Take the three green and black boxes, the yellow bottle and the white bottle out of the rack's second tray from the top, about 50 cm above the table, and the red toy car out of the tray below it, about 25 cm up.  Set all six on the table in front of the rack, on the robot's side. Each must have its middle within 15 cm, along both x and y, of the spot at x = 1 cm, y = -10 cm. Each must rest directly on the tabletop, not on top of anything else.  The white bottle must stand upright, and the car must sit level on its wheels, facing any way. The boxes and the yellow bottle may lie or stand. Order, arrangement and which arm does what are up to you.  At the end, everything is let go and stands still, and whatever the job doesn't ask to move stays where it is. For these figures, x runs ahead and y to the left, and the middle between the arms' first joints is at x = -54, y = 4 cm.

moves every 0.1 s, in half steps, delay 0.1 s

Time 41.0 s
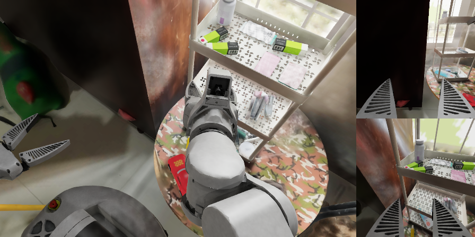C565 R521626337511559580599500486079e535584191 L412669323557535574580500440119e313616193

R533428528503500498509
R532446534503500500507
R537454548504498499511
R541466554506496498509
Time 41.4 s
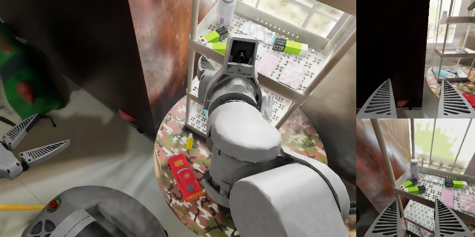C565 R527615344510557581599501486091e535581196 L412669323557535574580500440119e313616193

R528480536503498498505
R525496531503500498500
R526504536503498498500
R527508535
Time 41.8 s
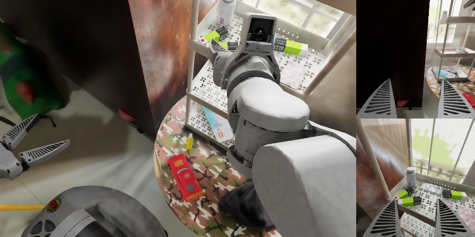C565 R534613352509555583599501488094e534581202 L412669323557535574580500440119e313616193

R521508526502498499500e498518521
R517510520e498520514
R514522512
R513518511
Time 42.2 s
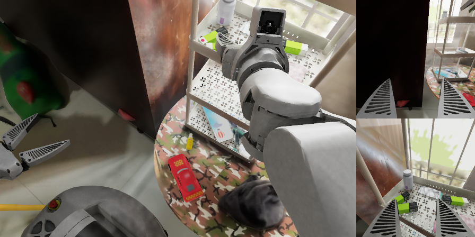C565 R536615356508555583599501489094e534583205 L412669323557535574580500440119e313616193

R510512510502498499500
R509508509
R510508507
R510506507
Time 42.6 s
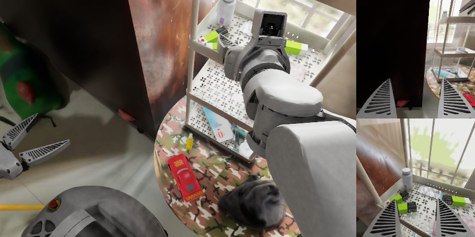C565 R537617358508554584600501490094e534584206 L412669323557535574580500440119e313616193

R510506507
R509506509
R506504505
R505502504
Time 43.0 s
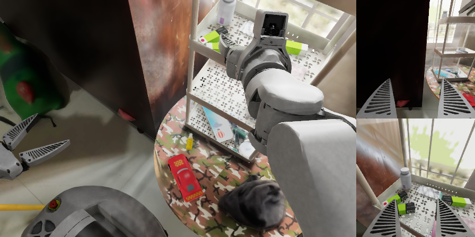C565 R538618358508554584600501490094e533584207 L412669323557535574580500440119e313616193

R506500501
R504500502
R504500502
R506500501
R504500502
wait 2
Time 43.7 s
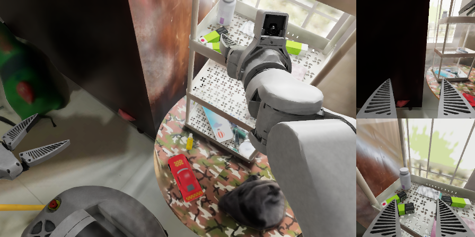C565 R539618359508554584600501490094e533585207 L412669323557535574580500440119e313616193

hold
R501506504500494500495
R501512509500490500495
R504516509500488500492
R503514510499488498492
R503518510499490498492
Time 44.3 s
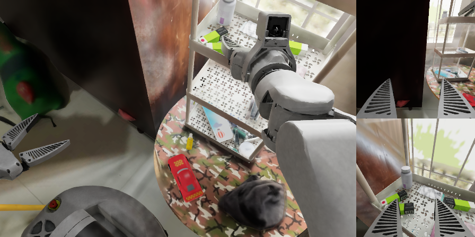C565 R539621361501554584600500499081e533586208 L412669323557535574580500440119e313616193

R500520510500492500492
R501522504500496500492
R501522502500498500492
R509512506500500500492
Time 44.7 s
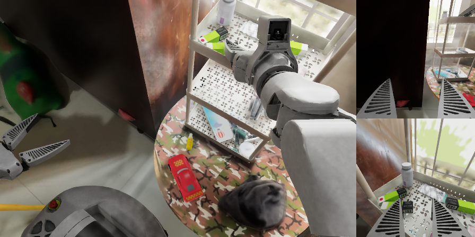C565 R539625362498554584600499503070e533587209 L412669323557535574580500440119e313616193

R519506509500500500493
R524506510
R526506509
R524506510
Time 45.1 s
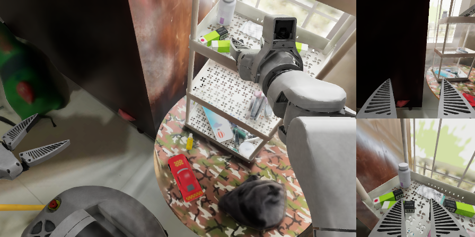C565 R543625364498554584600500503063e532587212 L412669323557535574580500440119e313616193

R525506511
R524506510
R523504508
R515492504
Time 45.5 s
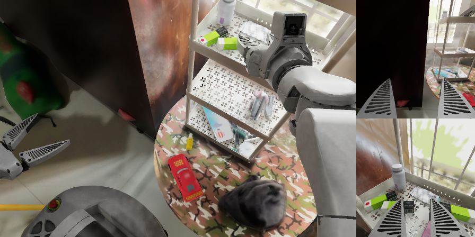C565 R547625367497553584600500503063e531587214 L412669323557535574580500440119e313616193

R508478501
R489480498498500501512
R473486500500496500512e500504503
R463490500500496500516e500510500
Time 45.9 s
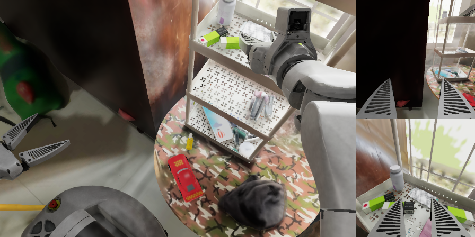C565 R545621367497553584600500504073e531586215 L412669323557535574580500440119e313616193

R468508496498496501511
R479506498498498501506
R482498498500498500511
R477496499500498500510
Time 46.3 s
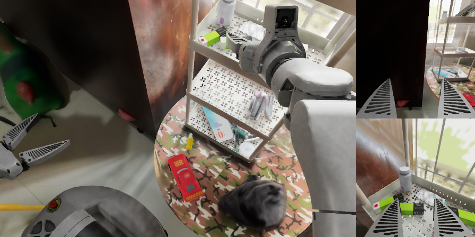C565 R540622367495554584600499506089e531587215 L412669323557535574580500440119e313616193

R480496500500498503506
R484496499
R484496499500498503508
R484496499501498502508
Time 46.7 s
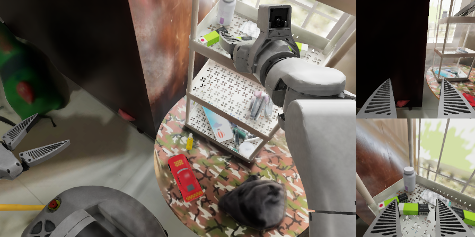C565 R538622367494554584600499507095e531587215 L412669323557535574580500440119e313616193

R484496499
R487496499
R488494501501498502500
R491494501
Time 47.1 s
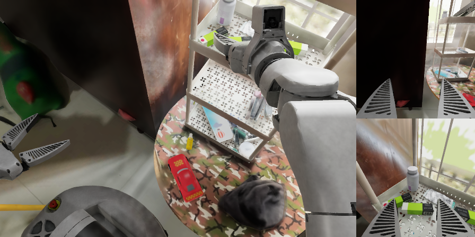C565 R535623367493554584600499509098e531587215 L412669323557535574580500440119e313616193

R496494501
R498494501
R498494501
R498494501
R500494500
R500494500
R500496500
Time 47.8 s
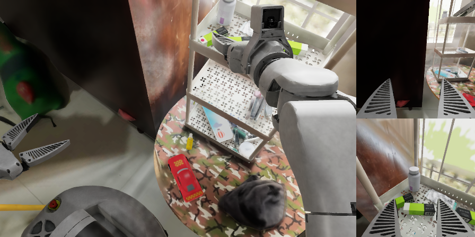C565 R534622367493554584600500509098e531587215 L412669323557535574580500440119e313616193

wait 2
R501504502498502501500
R501508502498504504500
R502512503496504505500
R503518500495504506500
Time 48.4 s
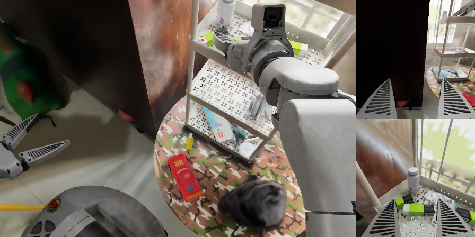C565 R535622367493554584600502507098e530587216 L412669323557535574580500440119e313616193

R501518502496502505500
R501516502495502503500
R500516500495502503500
R498514501496502505500
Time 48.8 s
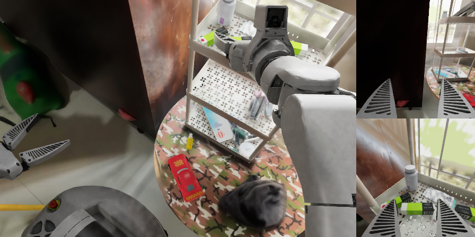C565 R536625368493556582600506505098e530587218 L412669323557535574580500440119e313616193

R501512502
R500514500497502502500
R497510500497502502495
R499508498498500501495
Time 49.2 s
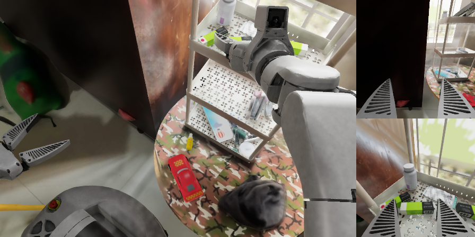C565 R536626368493557582600507504097e529588218 L412669323557535574580500440119e313616193

R499506498500500500492
R499506498500500500492
R502504499500500500492
R502502499500500500492
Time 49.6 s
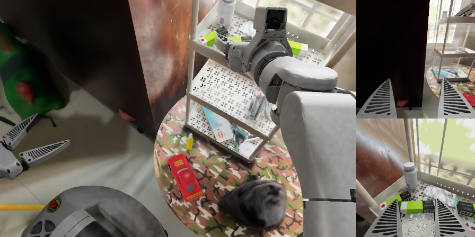C565 R536627368493557582600507504084e529588218 L412669323557535574580500440119e313616193

R500502500500500500492
R500502500499500498492
R500502500500500500492
R500500500500500500492
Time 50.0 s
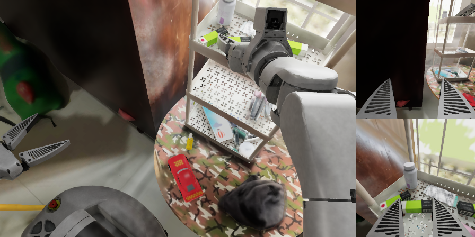C565 R536627368493557582600508504074e529588218 L412669323557535574580500440119e313616193

R500500500500500500495
R500500500500500500495
R500490500500500500506
R500478500
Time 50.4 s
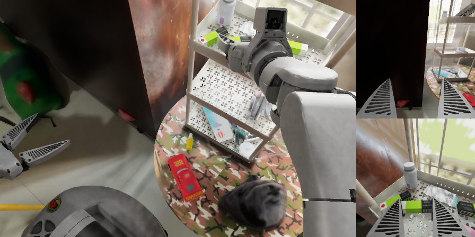C565 R536627368493557582600508504074e529587218 L412669323557535574580500440119e313616193

R499472498
R496470498
R494472492503500500500
R492472486
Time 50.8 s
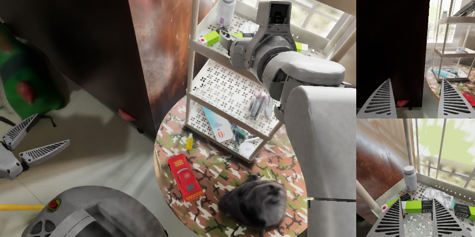C565 R535622367493557582600507504069e529586218 L412669323557535574580500440119e313616193

R497482490502502499495
R500490497500502500495
R499496498
R500500500
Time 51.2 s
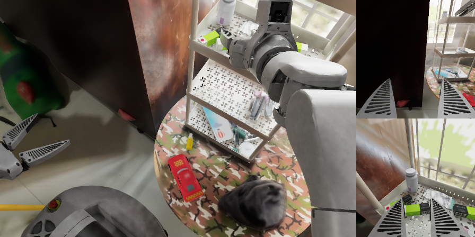C565 R536620366494556582600507503064e530585217 L412669323557535574580500440119e313616193

R500500500
hold
hold
hold
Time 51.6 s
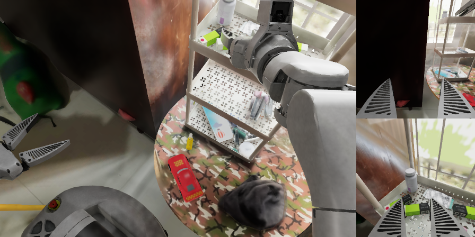C565 R536620366494556582600507503064e530585217 L412669323557535574580500440119e313616193

R496502498498498497530
R492504496495494496530
R495510493491492494516
R500514497491494494500
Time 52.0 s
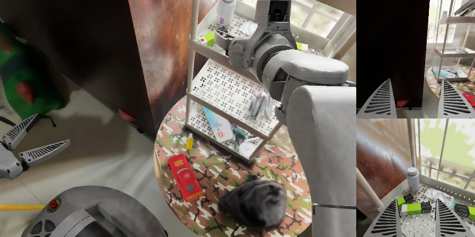C565 R535622365492560580600505506092e529584219 L412669323557535574580500440119e313616193

R500514500491494494500
R500516500489492495500
R501516502491494494500
R501514504492498496500
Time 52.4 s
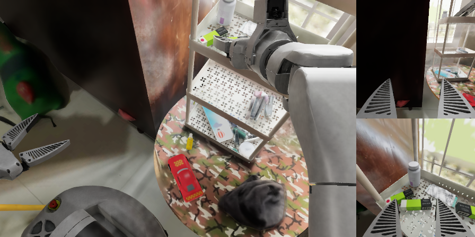C565 R535624365490564576599503510092e527582223 L412669323557535574580500440119e313616193

R500516503493500497500
R501514502
R502510499
R504510499
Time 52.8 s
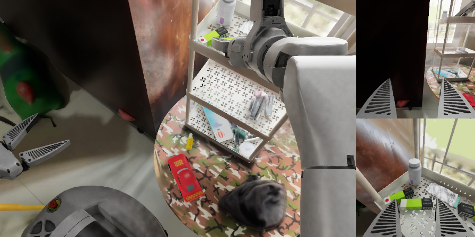C565 R534626366491566574599503510092e526581225 L412669323557535574580500440119e313616193

R504508499499500498495
R504508499499500498495
R502504499499500498494
R502504499499500498494
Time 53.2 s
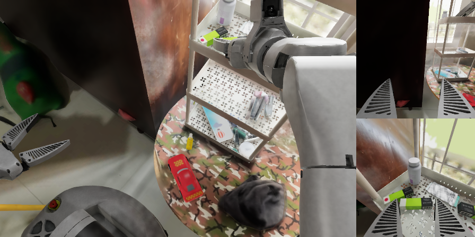C565 R534627366491567574599502510085e526581225 L412669323557535574580500440119e313616193

R502504499500500500494
R504502499500500500494
R503502500500500500494
R502502499500500500494
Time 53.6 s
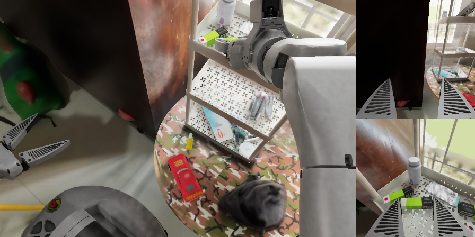C565 R535627365491567574599502510076e526581225 L412669323557535574580500440119e313616193

R500500500500500500494
R500500500500500500494
R500500500500500500495
R500500500500500500495
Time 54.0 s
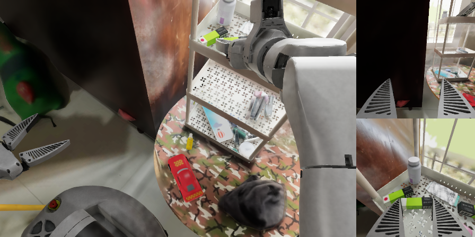C565 R534627365491567574599502510074e526581225 L412669323557535574580500440119e313616193

R500492500503500500507
R500484500506500501500
R500474500511500502500
R497468500514500502500
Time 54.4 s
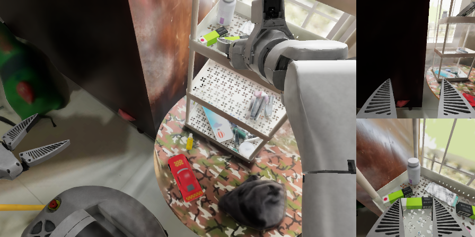C565 R535625366491564576599501511074e527582222 L412669323557535574580500440119e313616193

R499468496515500504500
R500466493515500504500
R501480494510502503500
R499492498
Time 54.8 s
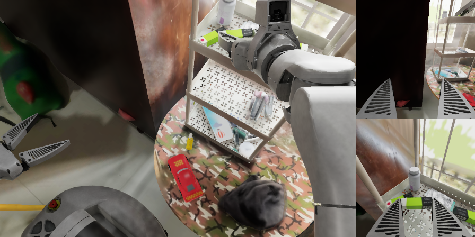C565 R535620365491557582599501510074e530584216 L412669323557535574580500440119e313616193

R496496501
R496492501
R496492501
R497494502
